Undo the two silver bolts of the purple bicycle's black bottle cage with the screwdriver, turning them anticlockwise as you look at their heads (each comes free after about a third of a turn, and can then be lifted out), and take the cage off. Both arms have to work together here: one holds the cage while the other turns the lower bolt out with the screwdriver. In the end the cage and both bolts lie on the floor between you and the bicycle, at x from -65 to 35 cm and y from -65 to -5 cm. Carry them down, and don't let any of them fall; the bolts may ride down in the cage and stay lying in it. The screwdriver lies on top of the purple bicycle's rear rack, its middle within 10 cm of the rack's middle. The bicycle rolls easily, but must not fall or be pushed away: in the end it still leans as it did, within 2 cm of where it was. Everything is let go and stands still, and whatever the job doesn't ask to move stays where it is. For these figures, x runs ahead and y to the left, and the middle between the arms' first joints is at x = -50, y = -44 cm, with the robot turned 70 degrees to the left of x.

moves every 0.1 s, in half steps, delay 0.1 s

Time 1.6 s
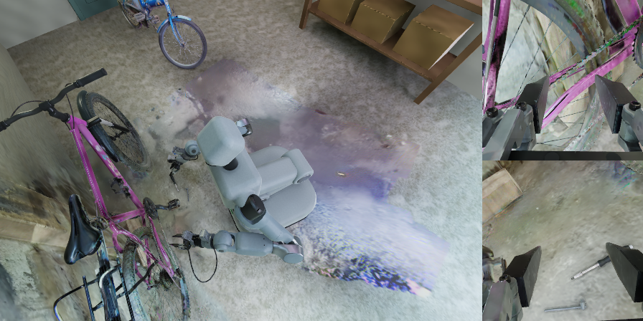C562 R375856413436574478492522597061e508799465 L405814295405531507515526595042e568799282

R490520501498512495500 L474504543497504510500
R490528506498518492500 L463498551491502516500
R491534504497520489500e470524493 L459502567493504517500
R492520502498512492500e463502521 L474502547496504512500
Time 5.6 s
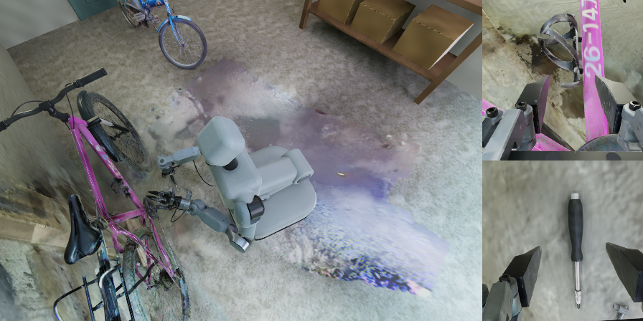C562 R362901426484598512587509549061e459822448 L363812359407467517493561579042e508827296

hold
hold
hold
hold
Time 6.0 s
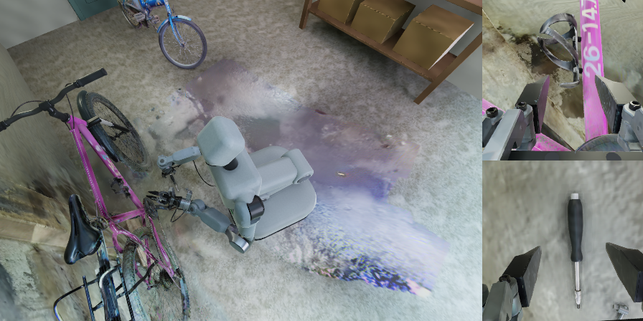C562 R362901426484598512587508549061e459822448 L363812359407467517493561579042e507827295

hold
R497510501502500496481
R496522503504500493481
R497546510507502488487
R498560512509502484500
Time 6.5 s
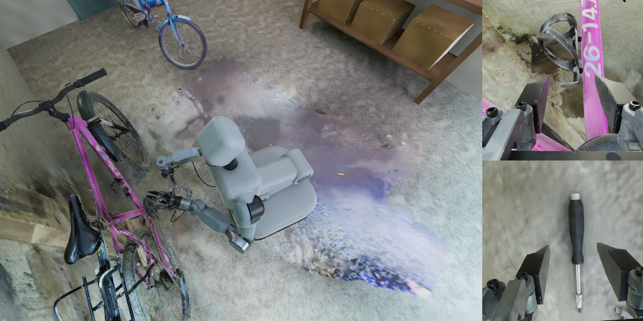C562 R361905427487598513587505549044e456822447 L363812359407467517493561579042e507827295

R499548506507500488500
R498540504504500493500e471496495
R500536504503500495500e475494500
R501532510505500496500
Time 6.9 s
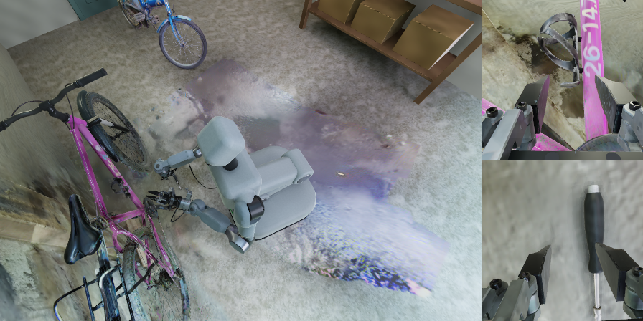C562 R361914428494598517587497549042e449822444 L363812359407467517493561579042e507827295

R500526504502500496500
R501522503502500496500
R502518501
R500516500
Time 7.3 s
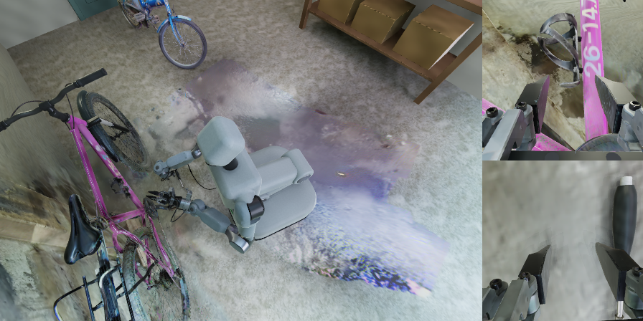C562 R360919430496598519587494548042e446822443 L363812359407467517493561579042e507827295

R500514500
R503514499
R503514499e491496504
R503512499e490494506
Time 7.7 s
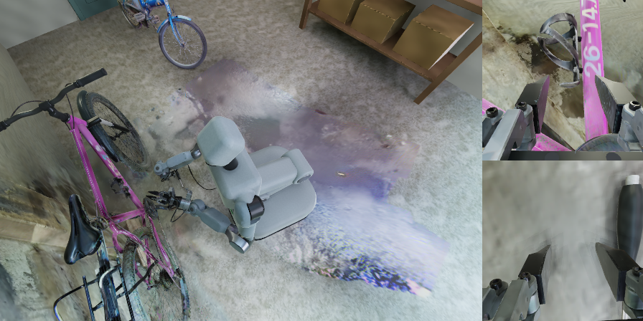C562 R360922430496598519587494548042e446822442 L363812359407467517493561579042e507827295

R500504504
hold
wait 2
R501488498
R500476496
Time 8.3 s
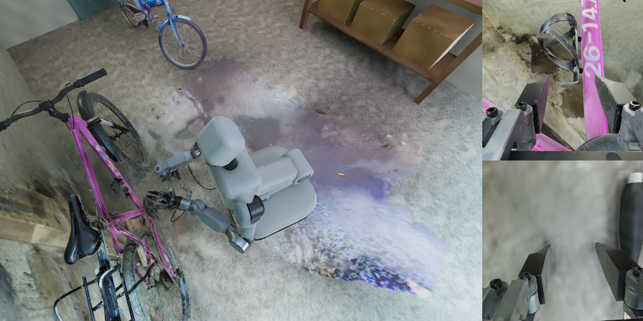C562 R361922430496598519587494548042e445821444 L363812359407467517493561579042e507827295

R508460502
R517452511
R528470531
R534490539
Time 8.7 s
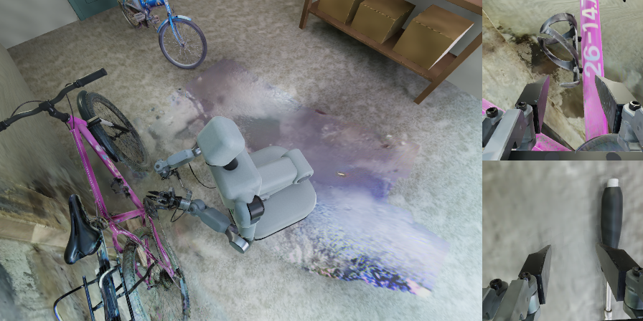C562 R363915431496598519587494548042e448820447 L363812359407467517493561579042e507827295

R529500534e518486537
R518510521e505488525
R510520519501500498500
R515524515
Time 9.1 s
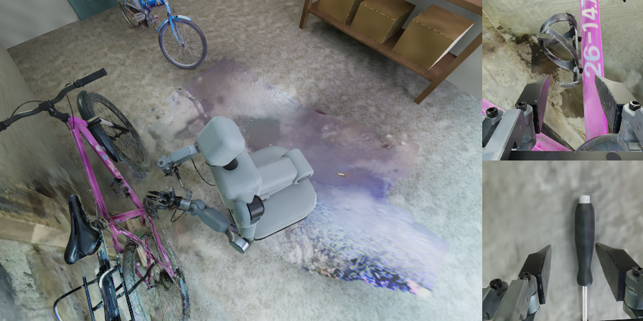C562 R367916437496598519587494548042e452818453 L363812359407467517493561579042e507827295

R509520512
R507516508
R508510507e498492512
R504508505e495492513
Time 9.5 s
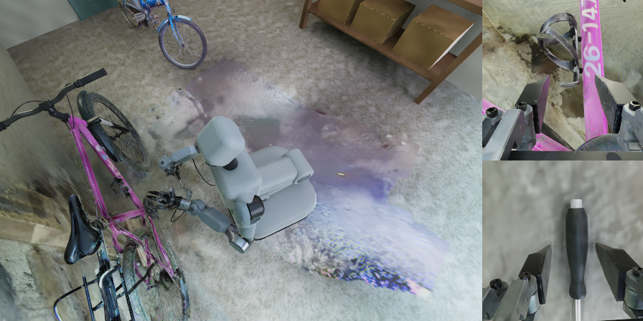C562 R369920439497598519588493548042e452818454 L363812359407467517493561579042e507827295

R501510507
R501514503
R501514503
R500512500
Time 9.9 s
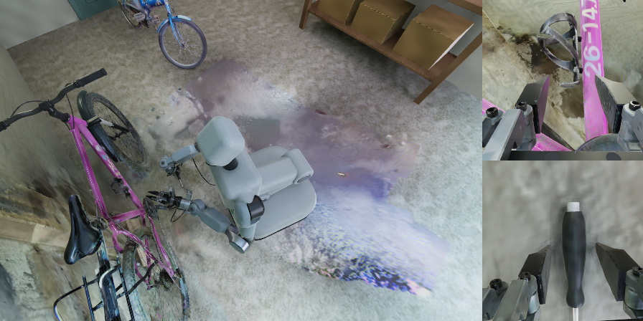C562 R369922440497598519588493548042e451817455 L363812359407467517493561579042e507827295

R501506498
R502502496
R504502497
R504502497
R504502497
R504502497
R504502497
hold
R503502499500500500460
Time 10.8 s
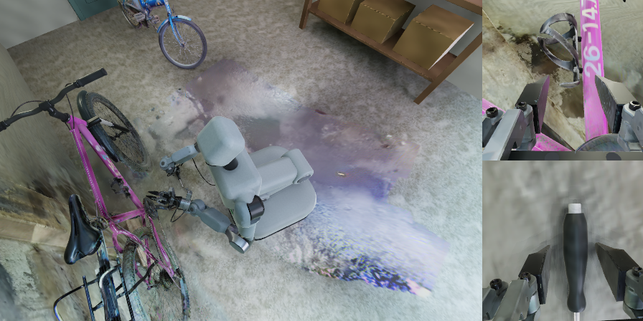C562 R369923441497598519587493548042e451817454 L363812359407467517493561579042e507827295

R503502499500500500460
R504500502500500500471
R503500504500500500478
R501500503500500500478
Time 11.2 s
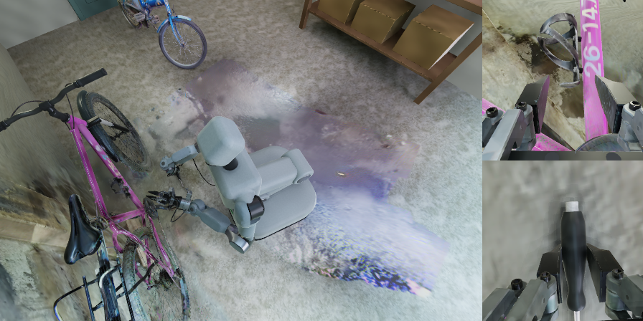C562 R369923440497598519587493548023e451817455 L363812359407467517493561579042e507827295

R501500503500500500478
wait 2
R501488503
R501474503499500502490
R493446501497500510490
R487426500494500515490 Le490496485
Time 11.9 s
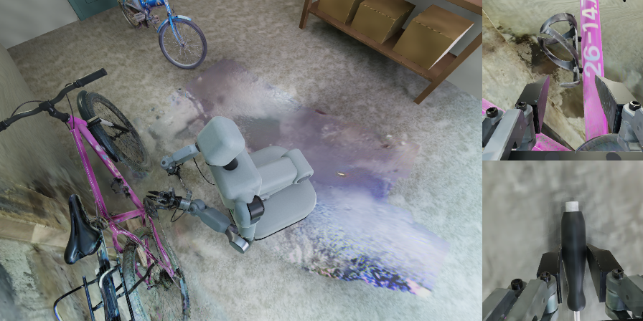C562 R371920440497598518587494548023e453817456 L363812359407467517493561579042e507827295

R489442499496500512490 Le487494482
R488442496498496512490
R490430493496492516490e524468547
R487428495496492516490e522464551
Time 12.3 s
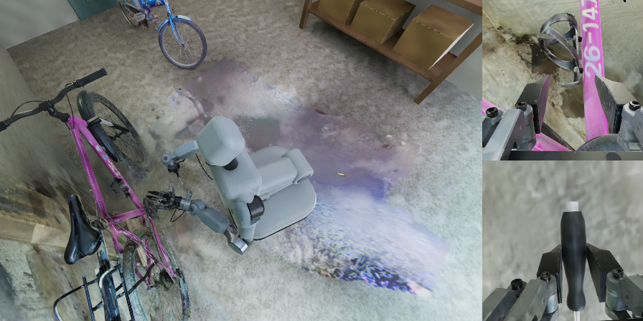C562 R370908440489598515587503550023e459813463 L363812359407467517493562578042e506826293

R484428491501484519490
R483426482505476521490 Le487494482
R488450484504484514490 Le485494481
R484450482504480514490
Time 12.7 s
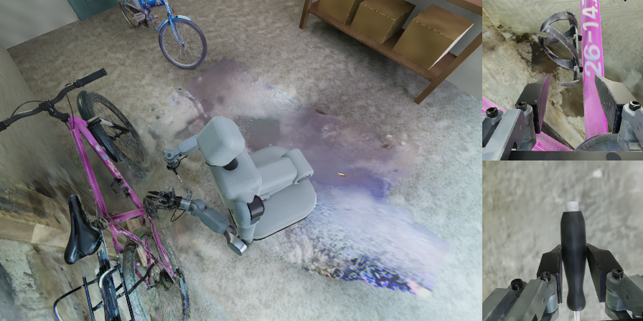C562 R368896438476596514580511559023e463806472 L363812359407467517493561579042e505826292

R483438482508472518490e501460539
R480428473511466522490e499454545
R484432471512466520490
R488432468510466519490
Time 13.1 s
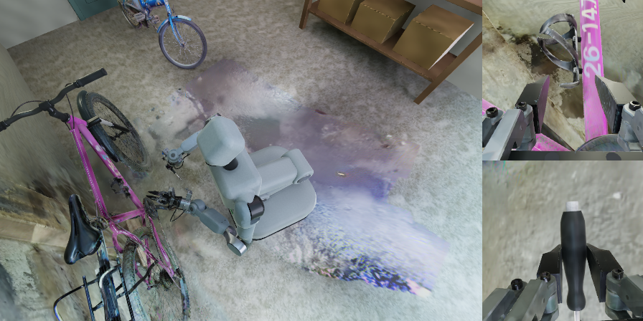C562 R365884435462591515565515574023e464799479 L363812359407467517493561579042e504826291

R487430470510466519490 Le486494483
R486430472510466519490 Le486492483
R483430473510466519490
R485430474510466519490
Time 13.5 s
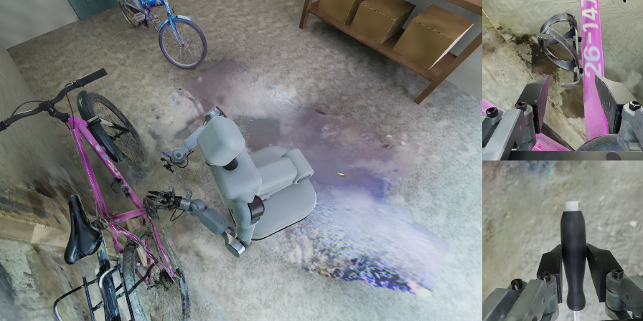C562 R363871430447584511543516589023e464790486 L363812359407467517493562578042e502825289

R486428472510466519490
R486428472510466519490
R486430472510466519490e504452522
R487430473512468520490e507454520 Le489494487
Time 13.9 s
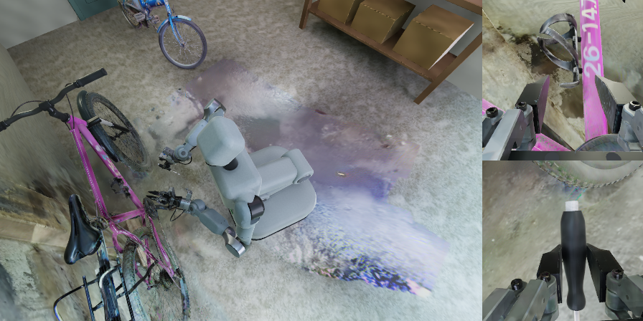C562 R360858425435576503518512598023e463779492 L363812359407467517493561579042e502825289

R488430471510468519490 Le487494486
R491432461510466519490
R492432459512466520490
R497436451510468519490
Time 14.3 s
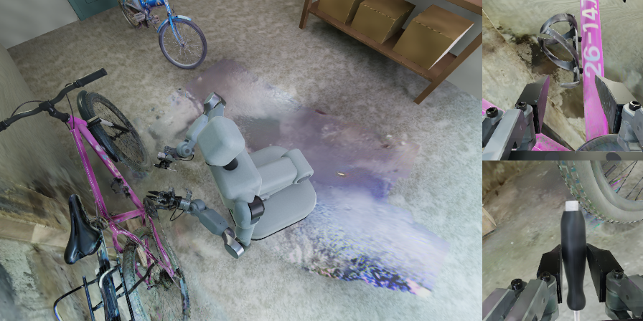C562 R358844418426567492493504600023e464769496 L363812359407467517493562578042e501824288

R498436449510468519490
R501458464505480512490
R498458465505480512490
R498444453509472516490 Le491494488
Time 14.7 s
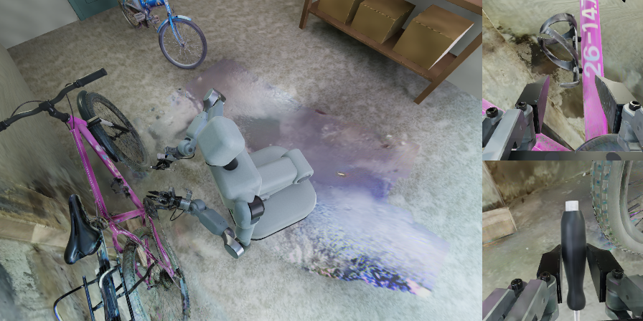C562 R358835411422560482475496597023e463763497 L363812359407467517493561579042e501824287

R499454463505480512490 Le489494487
R499456463505480512490
R498446453509472516490
R498456462505480512490
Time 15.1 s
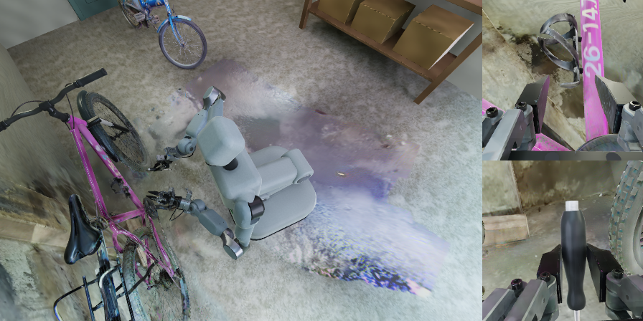C562 R358826403421554472459488591023e464759498 L363812359407467517493562578042e499823286

R498456465505480512490
R498444453509472516490
R498454465506482515490
R498454465506480515490
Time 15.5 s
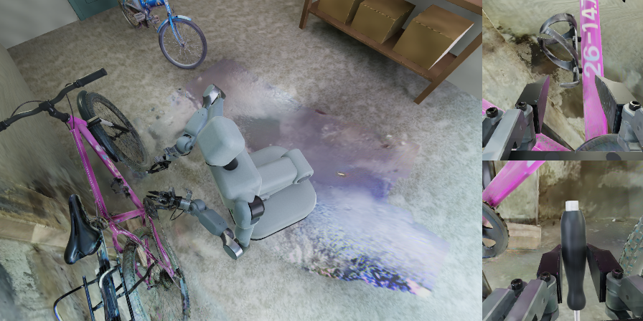C562 R358818395421549462447479582023e463756499 L363812359407467517493561579042e499823286

R501444453509472516490
R498454465505480512490 Le490494490
R499454463505480512490 Le491494488
R500446454509474516490
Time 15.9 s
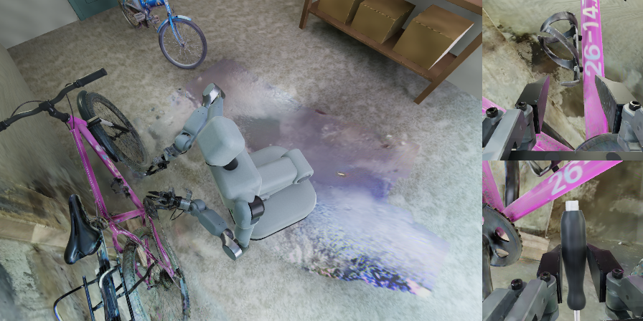C562 R358811388424545452437470572023e463755499 L363812359407467517493561579042e498823285

R497454464506480515490
R499458461505484512490
R499452447507480513490
R502452446504480514490
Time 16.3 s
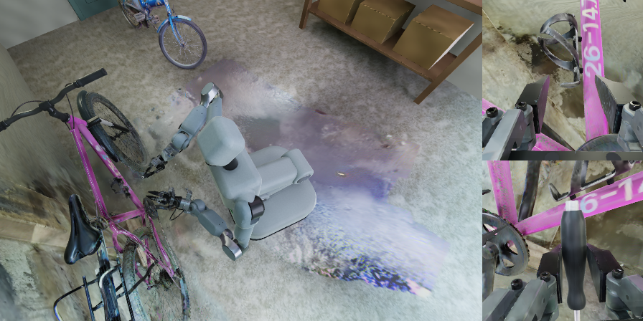C562 R358803381428542444430461561023e459753499 L363812359407467517493562579042e498823285

R500456445502482513490
R500456436503482511490
R500452429505482512490
R501468457502490508490 Le491494491
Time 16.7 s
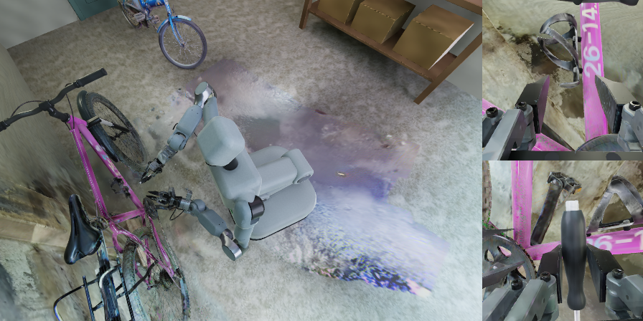C562 R359796369433539437426455550023e449751498 L363812359407467517493561579042e498823285

R500468459502492508490 Le490494490
R499464443504488509490
R502456428503484511490
R498466453502490508490
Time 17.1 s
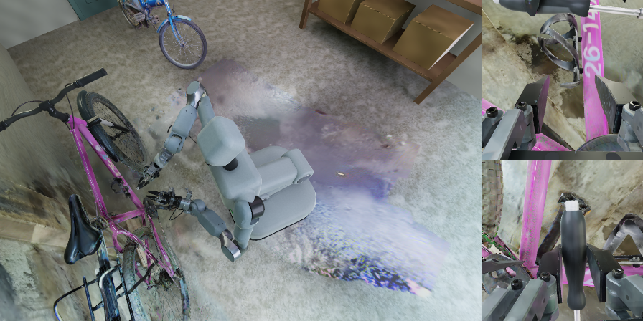C562 R359791359436538433425450543023e437746494 L363812359407467517493561579042e497822284

R498466453502490508490
R498462440504488509490
R501456430503484511490
R500466454502490508490
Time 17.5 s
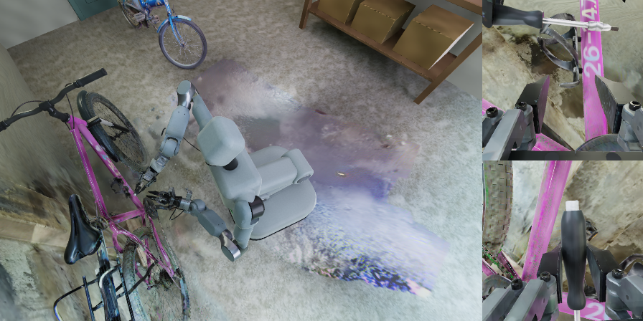C562 R359785348440537429424445535023e424740489 L363812359407467517493561579042e497822284

R490470456501494510490
R482468440501494514490
R487470445500494513490
R469484456497502514490 Le491494491
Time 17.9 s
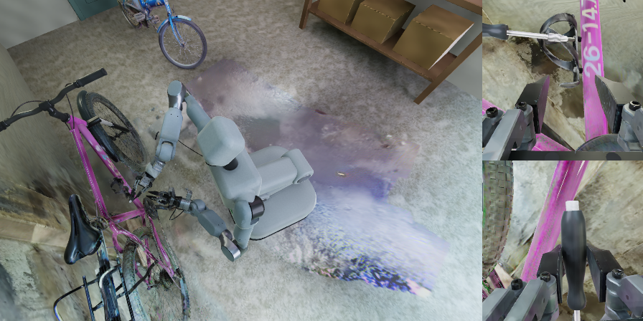C562 R357780338441534427426440531023e413732481 L363812359407467517493561579042e496822283

R450492457494508519490 Le491494491
R470498472498504512490
R468498487495510513490 L493494505
R448490490490518522490 L485490508
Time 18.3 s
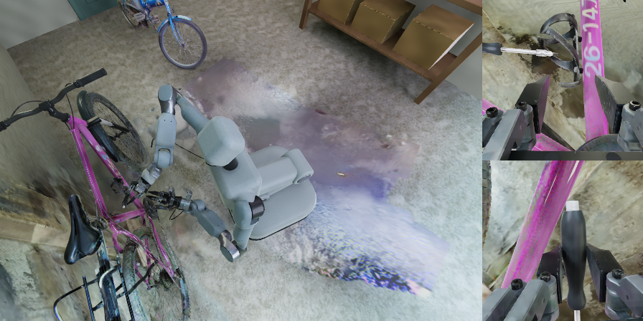C562 R349779332434526429435433536023e403729471 L363812359407467517493562578042e495821283

R455486499488520523490 L465476515
R463476514485522524490 L450466521
R476472523487520520490 L444458524
R485478524490516515490 L447466522
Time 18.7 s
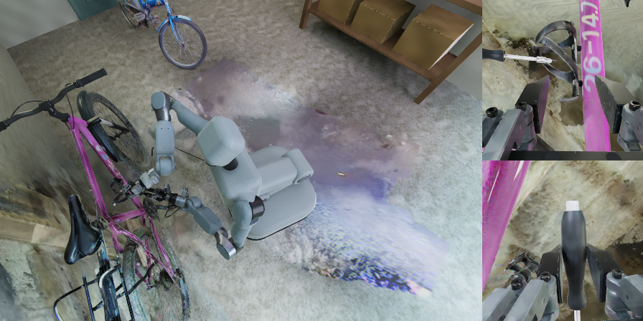C562 R339776335420508440454428552023e396731462 L355807363407467518493561579042e489821286

R491478516492510511490 L460476515
R495486509495506509490 L469480511
R496488507498504508490 L472484510
R500492504499502506490 L476482510e466488500
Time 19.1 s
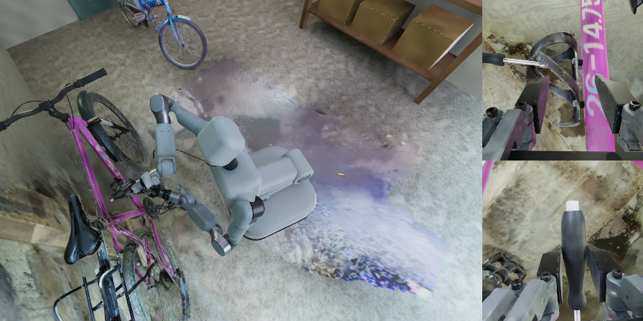C562 R336773339415499447464427558023e394733460 L348802366407467517493561579042e482821290

R500494504 L480488507e468486496
R499494502500500504490 L485488510
R499492502 L489492508
R501496503 L490494506
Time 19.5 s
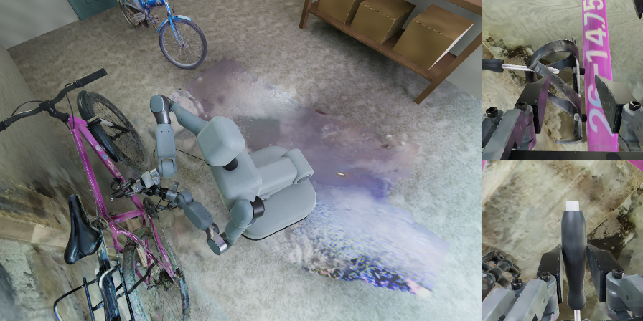C562 R336773340415497448466426558023e394734460 L344799368407467517492561579042e478819291

R502496501 L488494505
R502498501501500503490 L488492505e478488495
R500496500 L487492502e475486491
Re503510504 L494494503
